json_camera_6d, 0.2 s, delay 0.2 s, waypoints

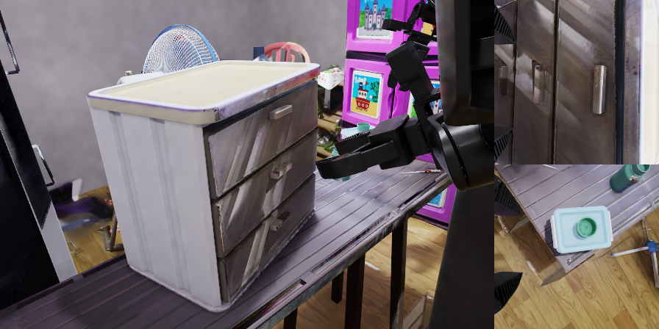R 486 -247 1100, -27 91 32, -11 -36 93, 63. L 130 -7 573, -73 23 64, 54 -37 75, 87. Camera 457, -7 -91 -40
{"right": {"position": [0.486, -0.247, 1.100], "rotation": [-0.955, -0.216, -0.202, -0.113, -0.362, 0.925], "gripper": 0.063}, "left": {"position": [0.130, -0.007, 0.573], "rotation": [-0.415, -0.898, -0.145, 0.544, -0.373, 0.752], "gripper": 0.087}}

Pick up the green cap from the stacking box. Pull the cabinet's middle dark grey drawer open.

{"right": {"position": [0.444, -0.223, 1.093], "rotation": [-0.971, -0.115, -0.209, -0.153, -0.369, 0.917], "gripper": 0.062}, "left": {"position": [0.130, -0.007, 0.573], "rotation": [-0.415, -0.898, -0.146, 0.547, -0.374, 0.749], "gripper": 0.087}}
